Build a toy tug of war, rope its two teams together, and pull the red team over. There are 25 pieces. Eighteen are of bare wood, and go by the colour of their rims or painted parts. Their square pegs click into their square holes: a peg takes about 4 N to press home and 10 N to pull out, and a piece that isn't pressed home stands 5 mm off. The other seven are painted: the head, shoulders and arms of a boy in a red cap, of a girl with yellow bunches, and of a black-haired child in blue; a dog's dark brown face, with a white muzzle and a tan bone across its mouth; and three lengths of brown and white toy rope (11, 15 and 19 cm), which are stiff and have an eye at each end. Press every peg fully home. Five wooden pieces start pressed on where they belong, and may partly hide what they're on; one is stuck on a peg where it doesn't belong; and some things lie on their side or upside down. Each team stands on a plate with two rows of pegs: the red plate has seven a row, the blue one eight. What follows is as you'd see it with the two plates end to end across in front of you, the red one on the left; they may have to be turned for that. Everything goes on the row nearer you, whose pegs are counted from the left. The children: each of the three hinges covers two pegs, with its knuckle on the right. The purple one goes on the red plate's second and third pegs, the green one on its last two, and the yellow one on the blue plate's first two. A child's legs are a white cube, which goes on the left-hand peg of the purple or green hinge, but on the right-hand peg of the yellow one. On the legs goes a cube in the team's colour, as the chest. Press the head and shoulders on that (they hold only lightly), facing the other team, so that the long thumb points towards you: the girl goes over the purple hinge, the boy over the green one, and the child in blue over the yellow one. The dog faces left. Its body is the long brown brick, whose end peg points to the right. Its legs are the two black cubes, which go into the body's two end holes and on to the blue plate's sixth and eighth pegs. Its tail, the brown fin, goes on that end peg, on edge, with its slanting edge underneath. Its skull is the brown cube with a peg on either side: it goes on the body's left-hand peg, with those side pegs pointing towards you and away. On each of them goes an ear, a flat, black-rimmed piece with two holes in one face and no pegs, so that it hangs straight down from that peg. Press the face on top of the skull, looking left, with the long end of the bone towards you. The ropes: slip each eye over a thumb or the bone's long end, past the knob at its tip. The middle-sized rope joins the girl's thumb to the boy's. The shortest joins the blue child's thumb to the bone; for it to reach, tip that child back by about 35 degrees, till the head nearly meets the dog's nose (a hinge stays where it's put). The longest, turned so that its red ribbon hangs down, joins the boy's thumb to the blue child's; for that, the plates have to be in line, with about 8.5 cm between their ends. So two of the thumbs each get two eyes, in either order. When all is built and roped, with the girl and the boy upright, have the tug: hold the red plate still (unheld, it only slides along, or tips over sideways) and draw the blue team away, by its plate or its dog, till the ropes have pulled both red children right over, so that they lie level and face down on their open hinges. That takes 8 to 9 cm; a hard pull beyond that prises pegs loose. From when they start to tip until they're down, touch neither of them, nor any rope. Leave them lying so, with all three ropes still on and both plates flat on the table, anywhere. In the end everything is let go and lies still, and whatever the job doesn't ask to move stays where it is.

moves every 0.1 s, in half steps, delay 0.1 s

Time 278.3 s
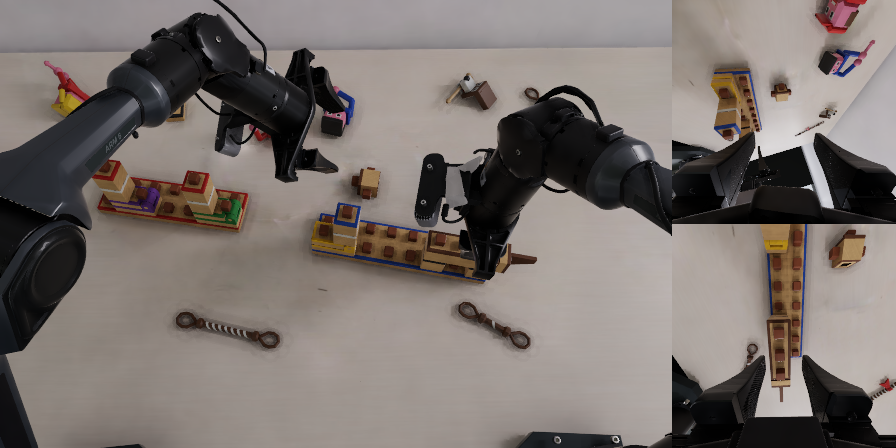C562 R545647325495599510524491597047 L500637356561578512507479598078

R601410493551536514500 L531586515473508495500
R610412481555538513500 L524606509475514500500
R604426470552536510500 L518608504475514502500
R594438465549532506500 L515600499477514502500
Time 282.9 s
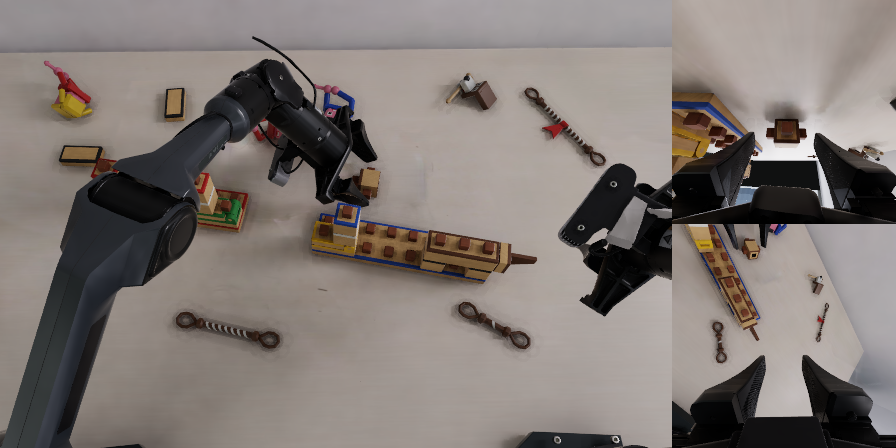C562 R572627317496582558556454569047 L512670357562578487520501598078

L515512506
L507504508
L501498510
L502496512
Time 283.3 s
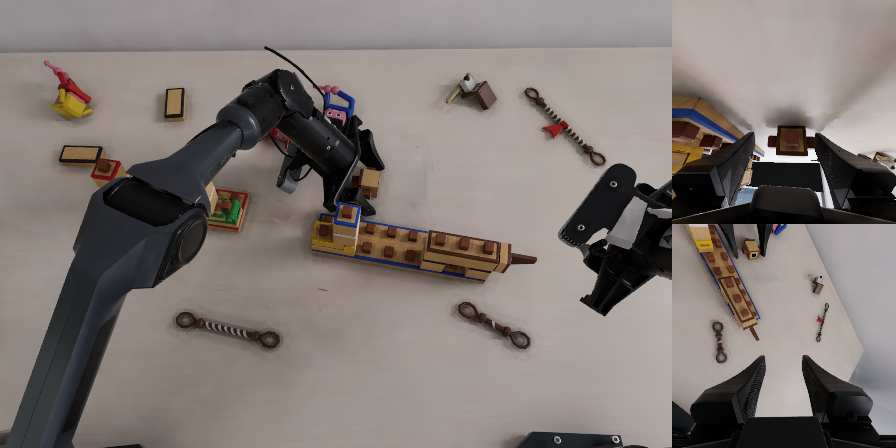C562 R572627317496582557556454569047 L514672356561578486521502598078

L501496510
L501498510
L501498510
L501498510
L501498510
L501498510
L501498510
L501498510
L501498510
L501498508
L500498506
L499498504
hold
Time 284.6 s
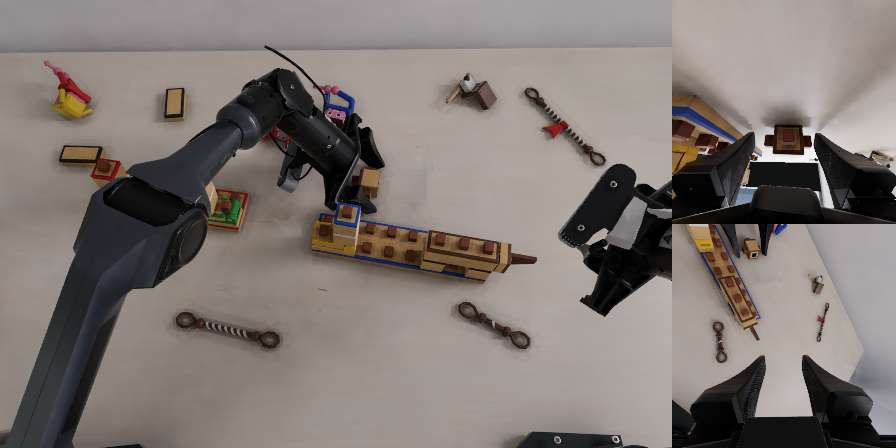C562 R572627317496582557556454569047 L514672357562578487519501598078

hold
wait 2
L498500501500500500460
L498500501500500500460
L500500500500500500460
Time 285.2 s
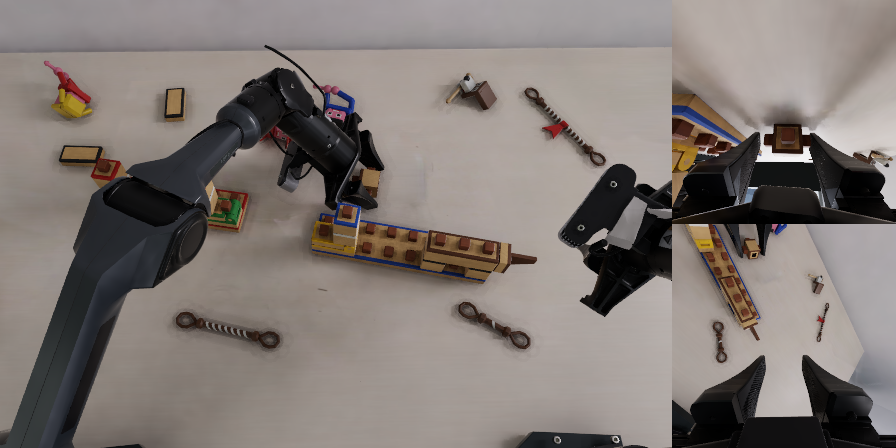C562 R572627317496582557556454569047 L514672357562578487519501598053

L500500500500500500460
L499500498500500500460
L500500500500500500460
hold
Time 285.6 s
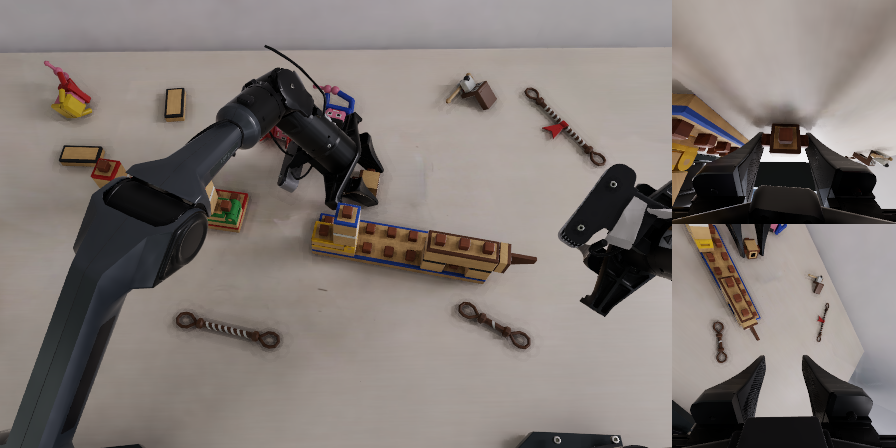C562 R572627317496582557556454569047 L514672357562578488519501598053

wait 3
L499484504502498499490
L501466510506496498490
L502448506508498497490
L504430501507498495490
L512418504512502492490
L517416513515504488490
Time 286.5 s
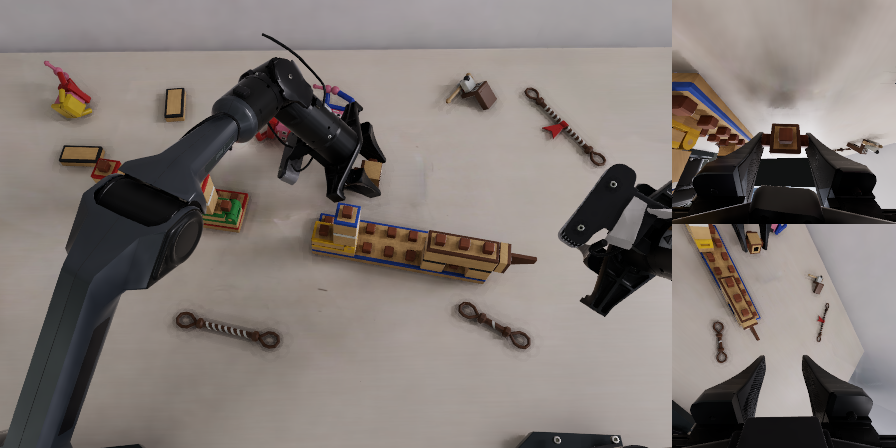C562 R572627317496582557556454569047 L515664359564577492517496598053

L528400520521504482490
L536382524528504478490
L542374517531506474490
L544374510533508474490
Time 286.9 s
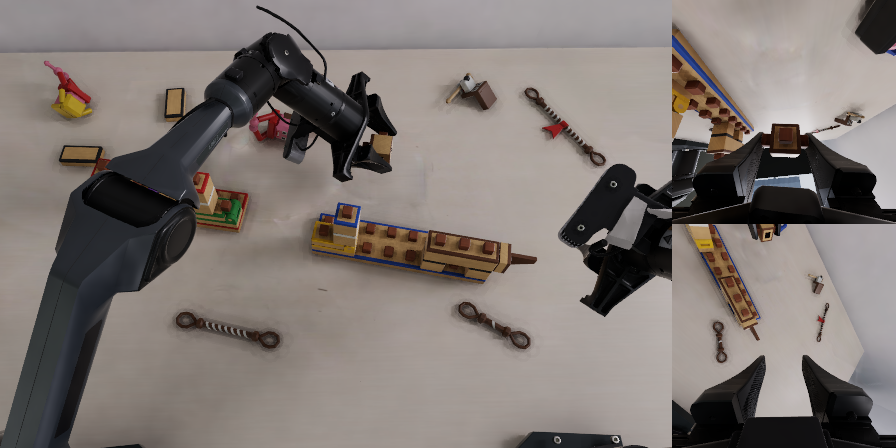C562 R572627317496582557556454569047 L519649363571571499517484597053

L542396500540518480490
L539414491545526484490
L535442484559544492490
L531462479569556497490
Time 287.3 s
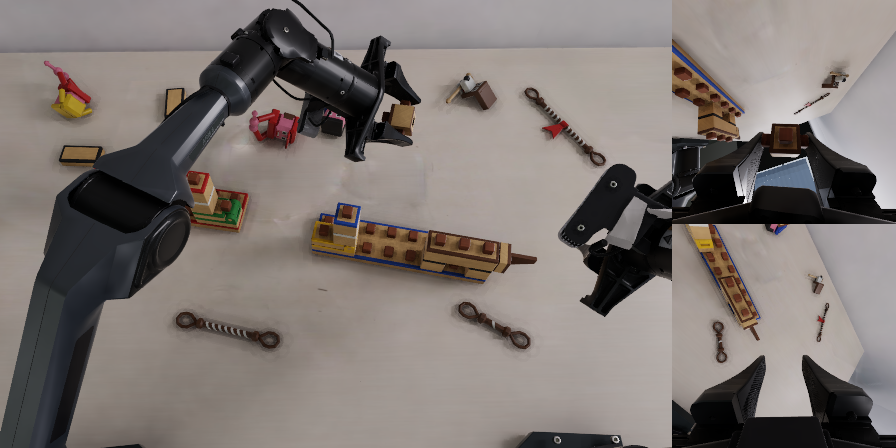C562 R572627317496582557556454569047 L525636362577563505526461588053

L528476471579568502490
L531480466585574502490
L533480461592580502490
L532482459592582502490
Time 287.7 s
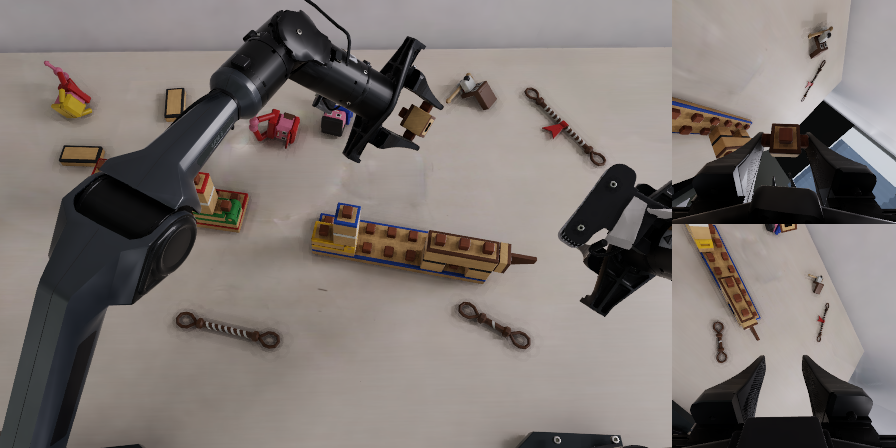C562 R572627317496582557556454569047 L530635358578563502555431548053

L532484457591582500490
L529486456591584500490
L529486454590584498490
L528486452590584498490
